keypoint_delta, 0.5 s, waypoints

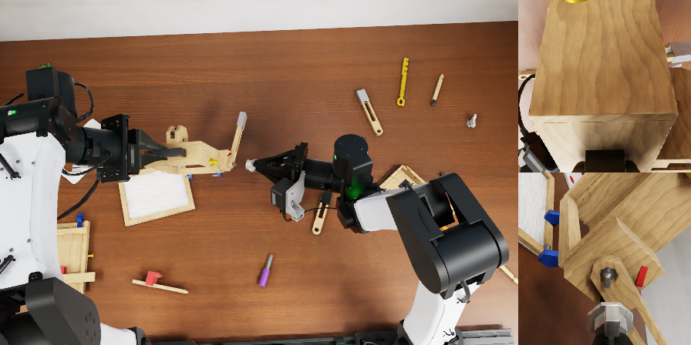R 1 781 323, -96 16 24, -3 -88 47, 4. L -170 670 299, 66 72 23, -3 -27 96, 14. Camera 896, 0 93 37, 100 0 0

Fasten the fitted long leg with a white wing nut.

R492498498499496499499504495 L500500500501504486500496514
